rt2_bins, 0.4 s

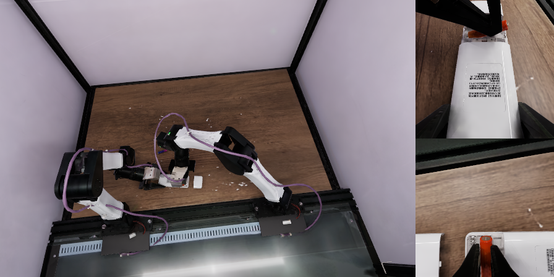R 144 71 33, -52 9 -85, 16 99 0, 9. L 165 160 15, -14 -82 -56, -99 17 -1, 53. Camera -145 -25 921, 48 -3 -88, -11 -99 -2

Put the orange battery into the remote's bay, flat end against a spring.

0 129 128 129 129 128 128 190 128 128 128 128 128 128 224
